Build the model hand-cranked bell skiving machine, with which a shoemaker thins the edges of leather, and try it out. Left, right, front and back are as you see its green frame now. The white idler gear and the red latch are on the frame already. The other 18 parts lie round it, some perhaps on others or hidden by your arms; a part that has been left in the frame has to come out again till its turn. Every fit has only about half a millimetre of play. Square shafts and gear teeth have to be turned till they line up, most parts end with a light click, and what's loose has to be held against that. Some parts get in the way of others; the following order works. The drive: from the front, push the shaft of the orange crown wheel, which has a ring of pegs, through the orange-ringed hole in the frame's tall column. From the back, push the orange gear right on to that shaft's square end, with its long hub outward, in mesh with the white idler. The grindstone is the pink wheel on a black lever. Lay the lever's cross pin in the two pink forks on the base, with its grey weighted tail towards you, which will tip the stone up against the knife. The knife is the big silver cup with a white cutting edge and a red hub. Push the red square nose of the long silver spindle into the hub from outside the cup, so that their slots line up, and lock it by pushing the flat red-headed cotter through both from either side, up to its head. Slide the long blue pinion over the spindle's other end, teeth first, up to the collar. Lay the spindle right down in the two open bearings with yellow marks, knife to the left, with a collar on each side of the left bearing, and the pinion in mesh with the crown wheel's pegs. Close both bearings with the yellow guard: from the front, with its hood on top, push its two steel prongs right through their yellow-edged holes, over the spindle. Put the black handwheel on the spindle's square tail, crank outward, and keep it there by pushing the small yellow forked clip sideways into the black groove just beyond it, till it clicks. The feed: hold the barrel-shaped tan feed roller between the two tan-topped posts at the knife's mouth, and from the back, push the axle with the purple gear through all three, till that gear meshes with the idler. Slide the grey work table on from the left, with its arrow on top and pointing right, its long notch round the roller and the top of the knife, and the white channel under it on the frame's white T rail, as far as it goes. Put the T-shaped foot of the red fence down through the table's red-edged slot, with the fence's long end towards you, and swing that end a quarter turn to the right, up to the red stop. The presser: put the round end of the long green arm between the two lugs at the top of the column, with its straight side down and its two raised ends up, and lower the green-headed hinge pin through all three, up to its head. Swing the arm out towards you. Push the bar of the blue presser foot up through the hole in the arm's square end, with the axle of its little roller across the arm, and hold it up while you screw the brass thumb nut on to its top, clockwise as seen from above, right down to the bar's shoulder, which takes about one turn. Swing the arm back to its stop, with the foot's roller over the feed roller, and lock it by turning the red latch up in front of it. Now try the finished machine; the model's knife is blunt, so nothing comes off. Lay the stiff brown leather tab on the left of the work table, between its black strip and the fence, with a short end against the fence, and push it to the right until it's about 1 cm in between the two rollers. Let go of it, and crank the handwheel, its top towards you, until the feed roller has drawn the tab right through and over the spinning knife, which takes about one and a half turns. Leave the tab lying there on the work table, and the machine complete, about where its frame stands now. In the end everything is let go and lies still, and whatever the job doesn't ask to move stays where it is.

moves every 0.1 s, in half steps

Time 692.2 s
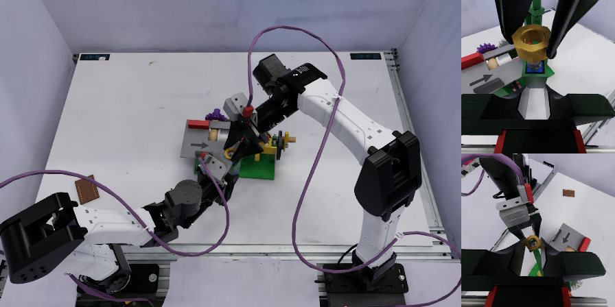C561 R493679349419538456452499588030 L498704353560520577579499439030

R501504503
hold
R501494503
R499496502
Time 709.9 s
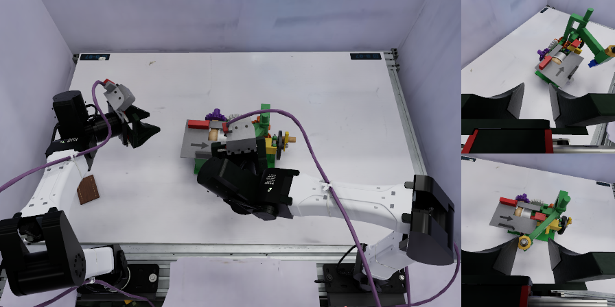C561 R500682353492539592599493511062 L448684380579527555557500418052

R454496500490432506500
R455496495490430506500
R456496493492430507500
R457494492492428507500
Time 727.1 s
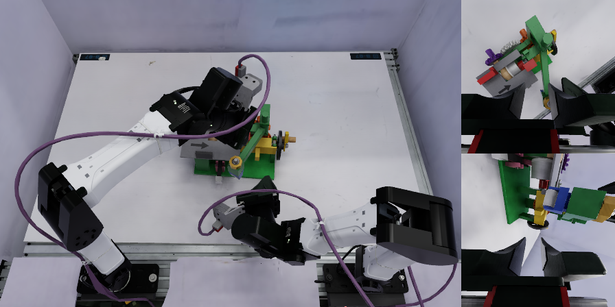C561 R517709346482533593495406533031 L503684366546577545577491437048

R482502508508498518500 L505498487503480515500
R484498507506500517500 L505496487505484512500
R486500508505500516500 L507496483503486511500
R487502507506500515500 L509496484504488509500
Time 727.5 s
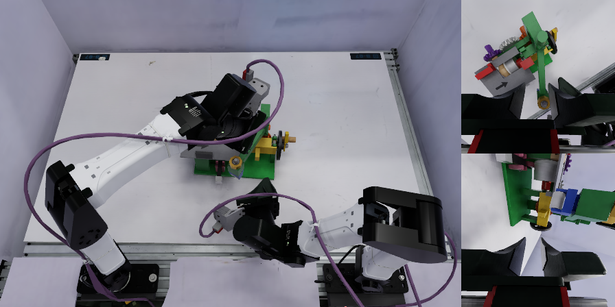C561 R516712346481532593497405532031 L505684364540578548581496441048

R489502508504500514500 L507496488504488509500
R489500508505500512500 L506494490505490507500
R489498508505500512500 L506494490505490507500
R489498508505500512500 L506492490505492507500
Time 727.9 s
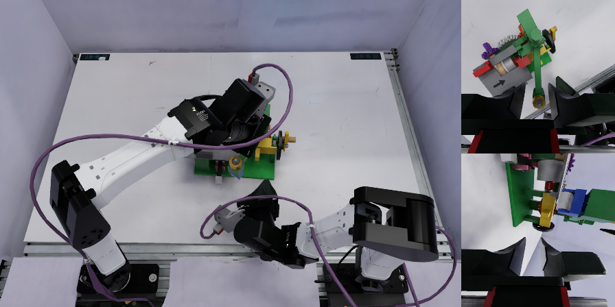C561 R516714346481531593497405531031 L506684362536579550582498442048

R490496506505500512500 L501492494504492505500
R489490508505500512500 L499494497504492505500
R487486507505500512500 L495494502503492504500
R489484508505500512500 L495494502503494504500
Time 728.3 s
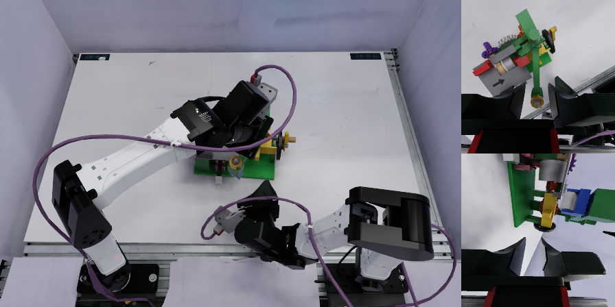C561 R516715346480531593497405531031 L507684361535579550582499443048

R489486508503500511500 L496494500503494504500
R489486508503500511500 L496494500503496504500
R490488506504500509500 L498494499
R491490504502500508500
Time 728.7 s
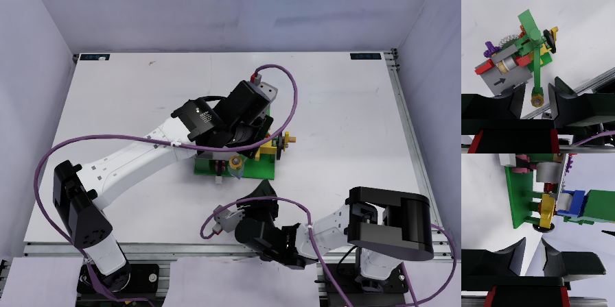C561 R515714346479529593500405530031 L507683361534579552583501445048

R494492503502500505500
R496496503
hold
hold
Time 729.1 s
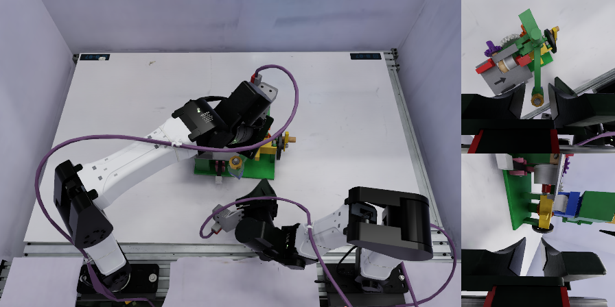C561 R515714346479529593501404530031 L506683361532579552584502445048

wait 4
L499512506
L498524512499498502500
L498526512
L499528511
L498524508
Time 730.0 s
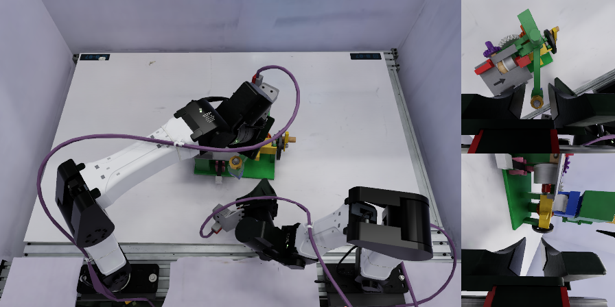C561 R515714347479529593501404529031 L507684362532579552584502445048

L494520506
L494518506
L495518504
L496524507
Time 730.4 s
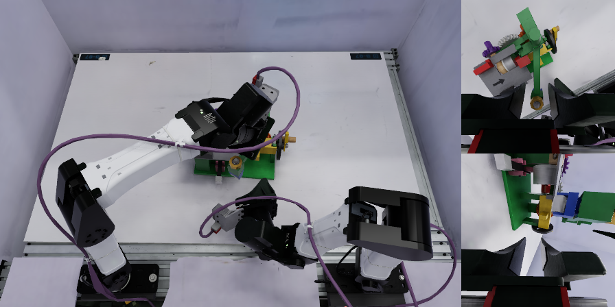C561 R515713347479528594502404529031 L507686362532579552584502445048

L500530509
L505536512501500498500
L510542515503500495500
L511536513503500495484
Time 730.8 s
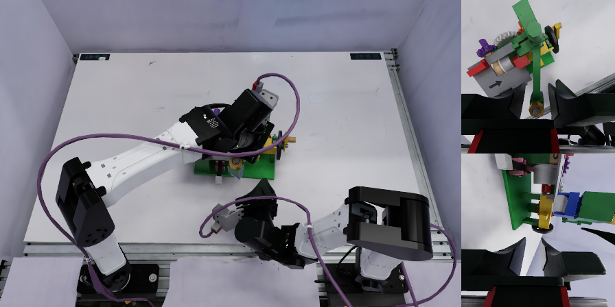C561 R515714347479529593501404530031 L507691362531580551584502445046

L509524512503500495484
L508504514503504495476
L504500514503508495487
L493502512501520498490
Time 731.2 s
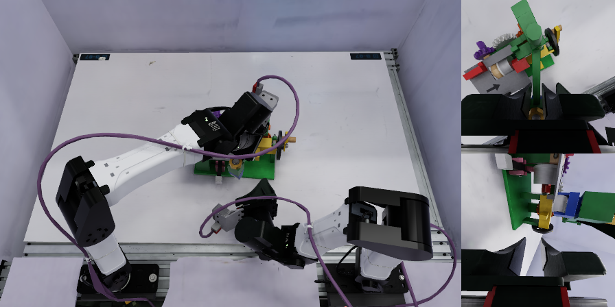C561 R515714347479529593501404530031 L508693364533578553584501445020

L486504513500532500500
L483500514500542500500
L481492514501548498500
L481486514503552499500
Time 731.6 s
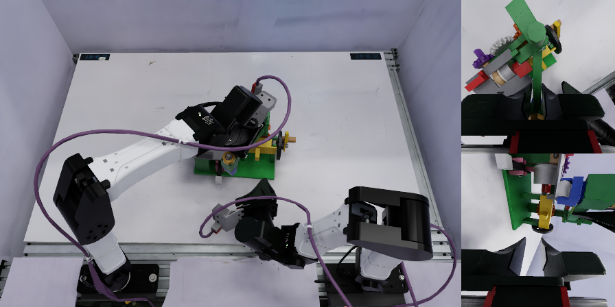C561 R515714347479529593501404530031 L506696366540580545575500433020

L481482513504554497500
L483480514505554498500
L485480515506554497500
L487478515506554497500
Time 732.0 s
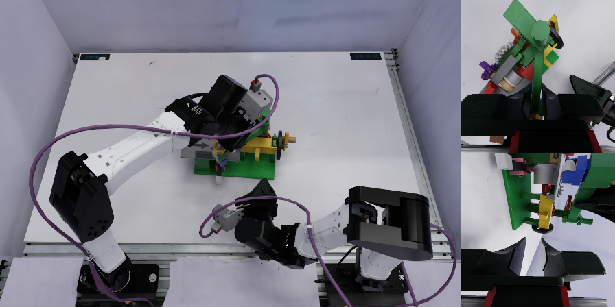C561 R515714347479529593501404530031 L503696369548580536559501419020

L489478515504556497500
L491480516504556497500
L494482519504556497500
L493482526504552497500
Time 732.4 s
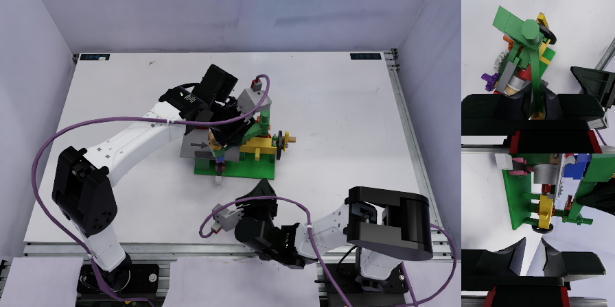C561 R515714347479529593501404530031 L502695371556580522539498408020

L489482533508552498500
L492484530505552498500
L496486519504556497500
L500486512499556497500
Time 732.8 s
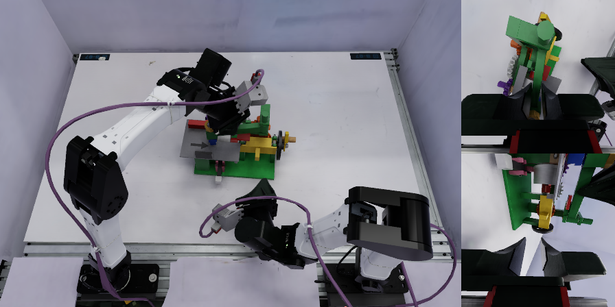C561 R515714347479529593501404530031 L500695378558580513520502402020

L502488508498556495500
L503488506498556495500
L503488506498556495500
L503488499497546494500
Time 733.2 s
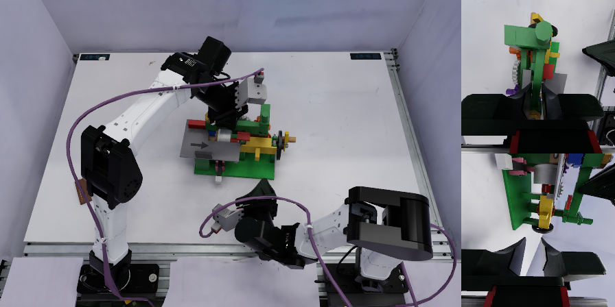C561 R515714347479529593501404530031 L500695380559581499498500400020

L501488498499534493500
L501488498502522492500
L500486500502514492500
L500486500499510493500
